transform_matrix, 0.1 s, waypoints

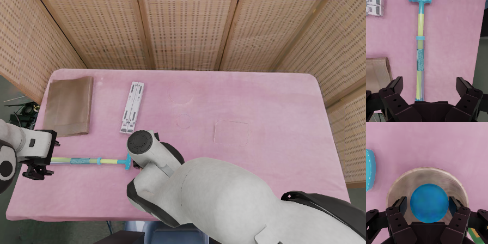R 379 114 51, -1 0 -100, 29 -96 -1, 67. L 348 425 220, 0 0 -100, -100 -7 0, 85. Camera 243 -2 879, 37 1 -93, 6 -100 2
right matrix: 0.958 0.287 -0.006 0.379 0.287 -0.958 0.005 0.114 -0.005 -0.007 -1.000 0.051; gripper: 0.067
left matrix: 0.074 -0.997 0.002 0.348 -0.997 -0.074 0.000 0.425 0.000 -0.002 -1.000 0.220; gripper: 0.085

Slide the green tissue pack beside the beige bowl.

right matrix: 0.959 0.283 -0.005 0.379 0.283 -0.959 0.003 0.114 -0.004 -0.005 -1.000 0.053
left matrix: 0.072 -0.997 0.003 0.348 -0.997 -0.072 0.002 0.425 -0.001 -0.003 -1.000 0.220
